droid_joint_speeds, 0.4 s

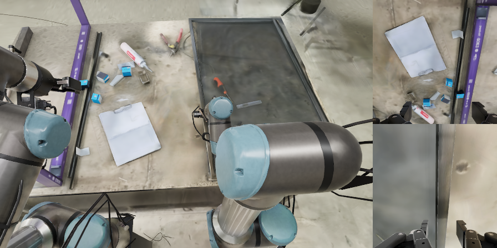R joints 91 -82 139 -176 -88 1, 490 -128 88, 50 5 -86, -2 100 4, 46. L joints 72 -127 112 -103 -81 -16, 375 342 427, 49 2 -87, -1 100 1, 88. Camera -81 -10 934, 53 -2 -85, -6 -100 -1

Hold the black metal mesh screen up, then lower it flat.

[0.01, 0.11, 0.02, -0.13, 0.00, 0.01, 0.53, 0.00, 0.00, 0.00, 0.00, 0.00, 0.00, 0.00]
